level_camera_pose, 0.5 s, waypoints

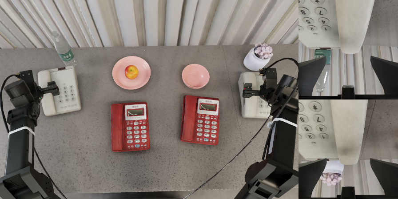R 467 783 392, 2 74 67, -100 -1 3, 84. L -454 774 391, -18 62 77, -97 0 -23, 84. Camera 892, 1 92 39, 100 -1 0
R617696348502574567400499503084 L387693348482562577403500477084

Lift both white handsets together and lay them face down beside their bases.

R617696348501574567400499503084 L383694349484562577402500479084
